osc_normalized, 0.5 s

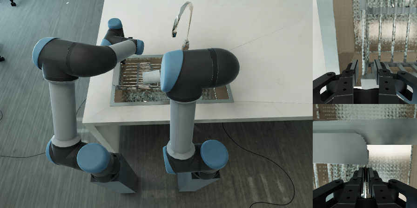R 501 -92 -10, 12 0 -99, -99 1 -12, 7. L 686 194 30, 0 0 -100, -100 0 0, 24. Camera -192 -20 989, 49 0 -87, -3 -100 -2

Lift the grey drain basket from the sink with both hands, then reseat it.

[-0.005, 0.001, -0.002, 0.000, 0.000, 0.000, 1.00, 0.010, -0.009, -0.087, 0.000, -0.001, -0.008, 0.43]
